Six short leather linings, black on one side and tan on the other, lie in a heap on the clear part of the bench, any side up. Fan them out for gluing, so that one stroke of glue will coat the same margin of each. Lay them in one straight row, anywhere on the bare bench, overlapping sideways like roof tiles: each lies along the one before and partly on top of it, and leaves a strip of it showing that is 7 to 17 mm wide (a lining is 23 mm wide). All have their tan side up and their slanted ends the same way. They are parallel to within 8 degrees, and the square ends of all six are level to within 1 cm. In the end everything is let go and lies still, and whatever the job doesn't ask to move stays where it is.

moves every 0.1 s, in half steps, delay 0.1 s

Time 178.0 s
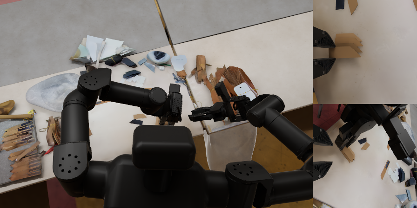C570 R543793343425566507550549572033e628711272 L515815337490599495599509489022e442719337

L501530496
L499522498
L499516496
L499508498
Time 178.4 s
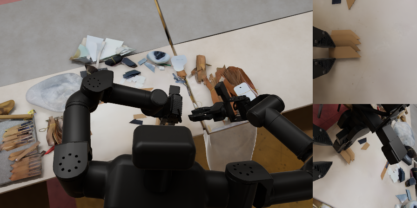C570 R543793343425566507550549572033e628711272 L516819337490599495599509489022e444721336

L499504496
L499502498
L499502498
L499502498
L499502496
L501502497
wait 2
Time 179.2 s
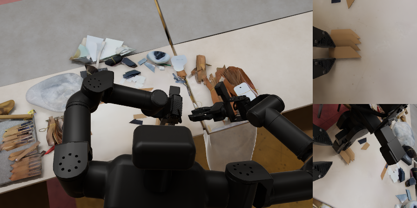C570 R543793343425566507550549572033e628711272 L516820336490599495599509489022e444721336

hold
hold
L498500501498500501514
L498500501498500501507
L500492500500500500505
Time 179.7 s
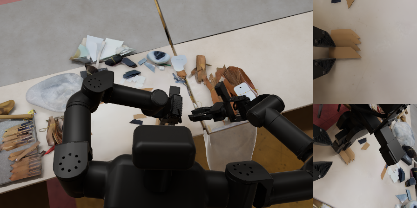C570 R543793343425566507550549572033e628711272 L516820336490599495599510489026e444721336

L502484499
L493472505
L487464511499502498500
L471466519498530494500
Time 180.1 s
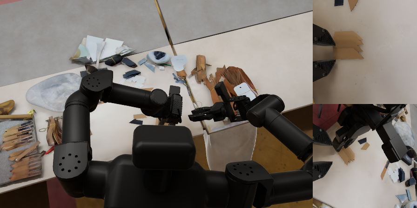C570 R543793343425566507550549572033e628711272 L515817336490599494599510488029e443719336

L457470523497554492500
L442478533497564492507
L438484534497568492507
L434490536498568494509
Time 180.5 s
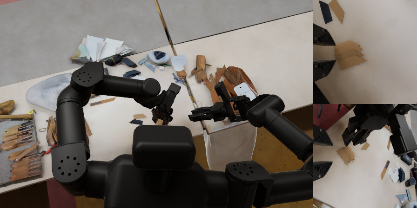C570 R543793343425566507550549572033e628711272 L507812339494600495587503451032e437712338

L435492533498568494506
L437494532499568492507
L439496532499566492505
L442498527499564492507
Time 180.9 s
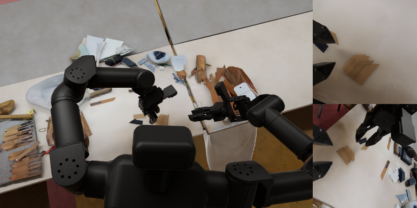C570 R543793343425566507550549572033e628711272 L494812345497600496551498414040e433706339

L447500523499564492505
L463504511498548494505e472468497
L474504505499534498500e485462501
L482500508503516501500
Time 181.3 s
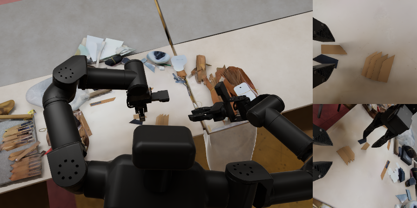C570 R543793343425566507550549572033e628711272 L486813348501600495515495401046e427704338

L491500503
hold
hold
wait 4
L511504502502500499485
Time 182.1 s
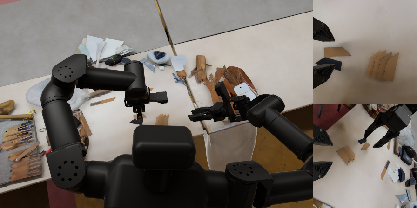C570 R543793343425566507550549572033e628711272 L484813349500600496511496401047e427702338

L523510505504498501485
L532518502504498501488
L534522501504500499495
L523526498
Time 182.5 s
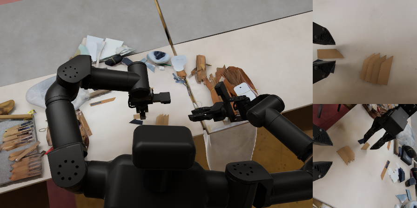C570 R543793343425566507550549572033e628711272 L488815350500600499512499401034e430704339

L515528499
L506526498
L502522495
L501516496
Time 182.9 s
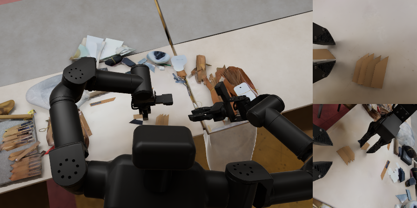C570 R543793343425566507550549572033e628711272 L490820351501600500512500401033e432707339

L501510496
L499506496
L497504497
L492502496
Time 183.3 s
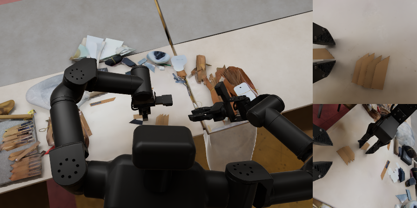C570 R543793343425566507550549572033e628711272 L490822350501600500512500401033e432708339

L488502496
L483502495
L482500498
L487500498
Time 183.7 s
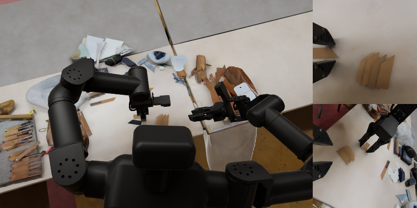C570 R543793343425566507550549572033e628711272 L487822350501600500512500401033e430707338

L491500499
L495500498
hold
hold
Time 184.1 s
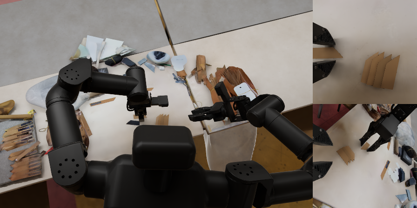C570 R543793343425566507550549572033e628711272 L486822350500600500512500401033e429707338

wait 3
L500498500
L500498500501500502481
L500498500501500502481
L503498501500500500485
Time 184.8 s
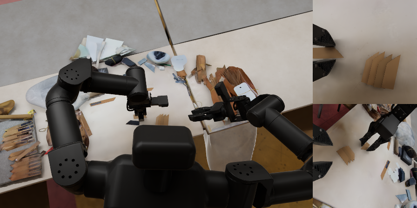C570 R543793343425566507550549572033e628711272 L485822349500600500512500401025e429707338

L503500501500498500493
L503500501500498500493
L500500500500500500493
hold
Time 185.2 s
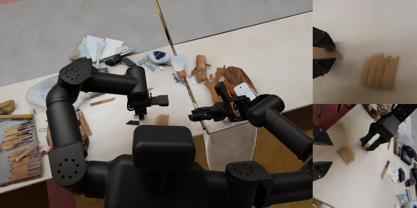C570 R543793343425566507550549572033e628711272 L486822350500600500512500401021e429707338

hold
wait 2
R502492499506496506500 L499494498
R504486501513490514500 L499488498
R516478497529482528500 L507474502
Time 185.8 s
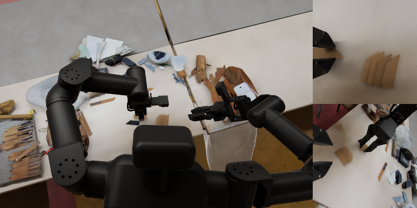C570 R543791343422563508546548575033e628711271 L486821349500600500512500401021e429707338

R521472495542478541500 L512462504502498499490
R530474488547480545500 L532460502503470501490
R530474488550482546500 L548462498501444504490
R525474491552486546500 L564476495501434502490
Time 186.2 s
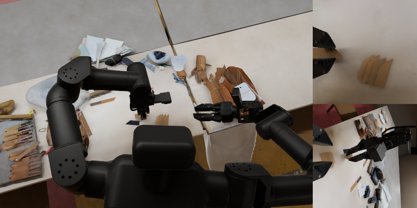C570 R546782343406533510521530593033e628714266 L489814349498600501526501403021e430706339

R521476495552492546500 L567484498501430504490e537506504
R516484497537498534500 L566492494501430504490e533504503
R510494499524500521500 L561496498505430507490
R505496502511500509500 L559502494505430507490
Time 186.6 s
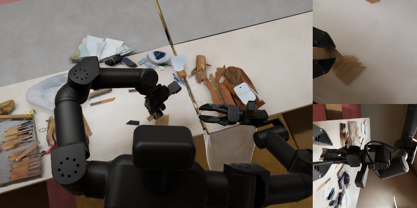C570 R550777341401503510510503599033e622728268 L503810348496600500570503429021e437710339

Re492516494 L563508487504432505490
Re497508492 L565510486503434503490
L566512483503436503490
R497498497 L548514485503452501490
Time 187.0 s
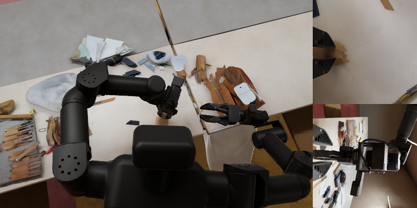C570 R551777342401501511511500599033e620731267 L515812347491600501595509471021e443716338

R497498497 L531514487503470501490
L511508496501486502490e513500500
L507502495e508492504
L498500505
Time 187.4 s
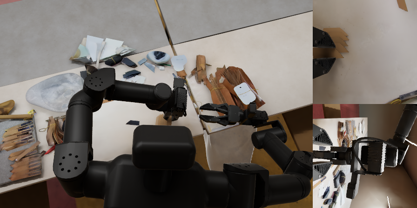C570 R550776342401500510510500599033e620731267 L520814344490600500599510489021e447720336

hold
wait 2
L499512503
L499524503
L497528499
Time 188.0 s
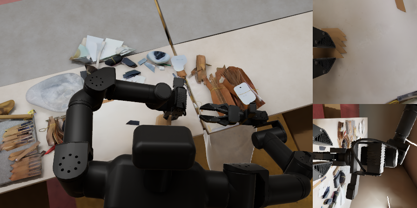C570 R550776342401500510510500599033e620731267 L520815346490600500599510490021e447719336

L498528494
L499522496
L499516496
L499508498
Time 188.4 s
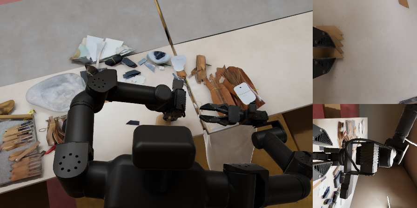C570 R550776342401500510510500599033e620731267 L520820345490600500599510490021e448721336

L501504496
L501502496
L501502496
hold
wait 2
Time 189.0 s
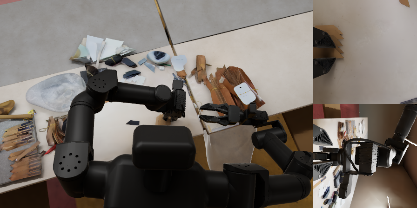C570 R550776342401500510510500599033e620731267 L520820345490599500599510490021e448722336

hold
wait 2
L500500500499500498514
L500500500499500498508
L498492501500500500506
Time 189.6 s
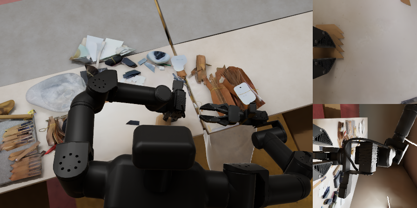C570 R550776342401500510510500599033e620731267 L520820345491600500599509490025e448722336

L501484502
L492472503
L482464504
L466466501499526496500
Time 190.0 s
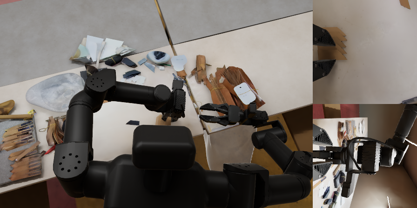C570 R550776342401500510510500599033e620731267 L518817344490600500599510489029e446720336

L455470499496552495500
L442480503497564497506
L437484503497568497506
L435488501497568497508
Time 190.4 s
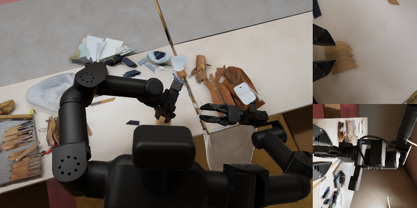C570 R550776342401500510510500599033e620731267 L510813343493600500588506454031e439713338

L435490501497568497505
L434494500497568497506
L435496497497568497500
L437496496497566497506
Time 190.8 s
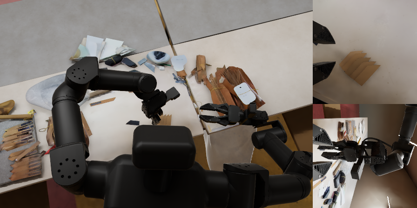C570 R550776342401500510510500599033e620731267 L497812342496600500555502416038e434707339

L441496495499566496505
L443500494499566496506
L445502489498564494505e451462492
L461502490499546496500e467456497
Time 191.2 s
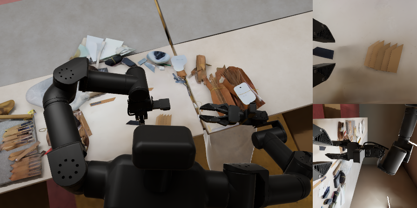C570 R550776342401500510510500599033e620731267 L485813342499600500509500400044e426705338

L466502495500532500500
L483502500500516500500
L491500499
hold
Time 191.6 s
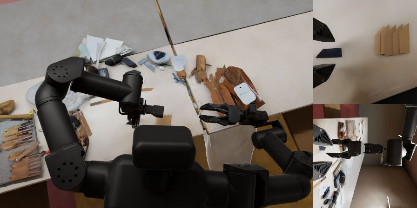C570 R550776342401500510510500599033e620731267 L480814340500600500489500401046e422699337

hold
hold
L501512502500498500486
L504526501500498500486
L503534497500498500489
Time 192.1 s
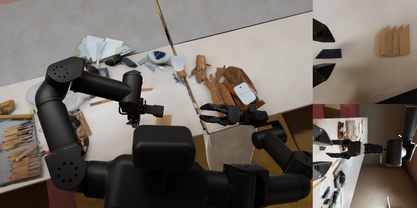C570 R550776342401500510510500599033e620731267 L480815341501600500490500400040e422700337

L504532494500500500495
L501526497
L501520497
L499514498
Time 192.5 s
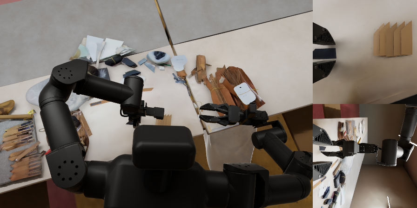C570 R550776342401500510510500599033e620731267 L481820341501600501490501400033e424703337

L501510497
L499506498
hold
hold
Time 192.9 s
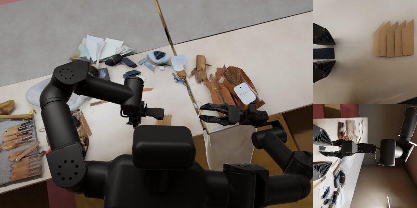C570 R550776342401500510510500599033e620731267 L481822341501600500490500400033e424704337

hold
L499500498
L500498500
L500498500500500500481
L500498500500500500481
L500498500500500500485
L501498504500500500493
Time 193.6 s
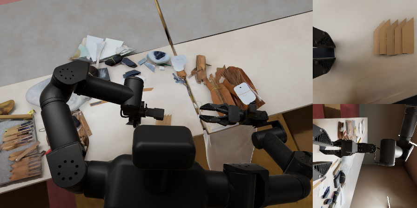C570 R550776342401500510510500599033e620731267 L481822340501600500490500400021e424704337

L501498504500500500493
L501498502500500500493
hold
hold
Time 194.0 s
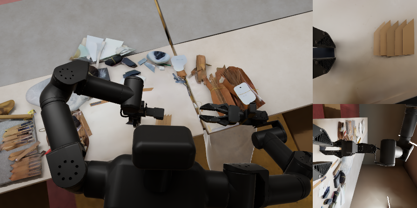C570 R550776342401500510510500599033e620731267 L481822341500600500490500400021e424704337

L500494500
L500490500
L500480500
L500472500
L505460502499500485490
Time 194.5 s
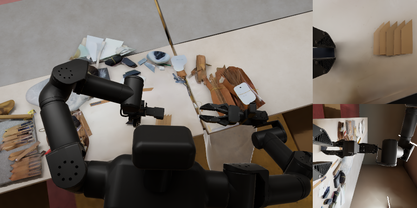C570 R550776342401500510510500599033e620731267 L481819340500600499490500400021e422702337

L510450505499500473490
L508448506495498461490
L512450504495498455490
L508454504494498453490
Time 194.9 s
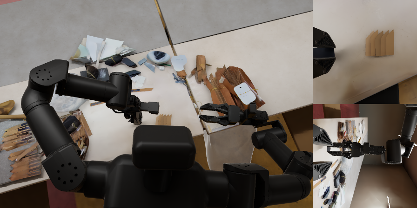C570 R550776342401500510510500599033e620731267 L484809341522597498490500401021e408697331

L511454502494498453490
L512456504494498453490
L517458505494498453490
L515462506492498454490
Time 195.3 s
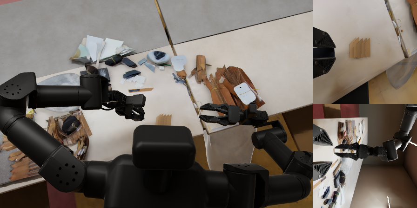C570 R550776342401500510510500599033e620731267 L489799343554584494489500401021e391697317

L517464505492498454490
R484504503 L517466507492498454490
R470508504 L520466508492498454490
R432512505 L520468510492498454490
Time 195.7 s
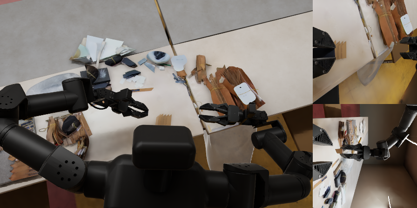C570 R549777342401501511511500599033e620732268 L494789344579560491489499401021e385702310

R405518507 L522468509492498454490
R388516507 L527470505492500454490
R387516510 L529474505494500453490
R389510509 L531478504493500456490
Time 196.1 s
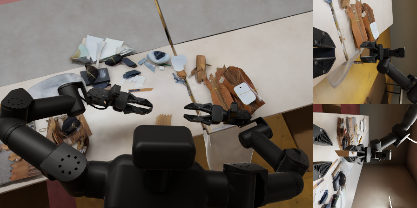C570 R531781344401501511511500599033e616737270 L499780346595529489489499401021e388711311

R391506510e458542514 L533482503494500458490
R420502507e467532507 L526490502495498468490
R445496506 L520502497495498479490
R475498502 L508504497497500491490
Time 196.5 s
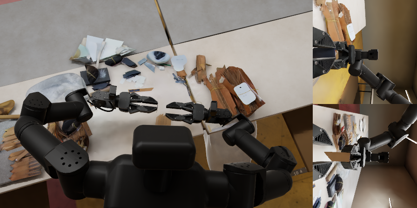C570 R513783346401501510510500599033e609743273 L505776347599502489489499401021e396723314

R487496500 L503504497
hold
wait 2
R488500502498500501500
R480502503496500499500
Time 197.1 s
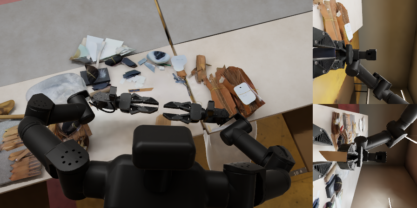C570 R511783346401501510510500599033e608744273 L506776347599500489489498401021e398726314

R473500501
R471498502
R477498500
R483498500
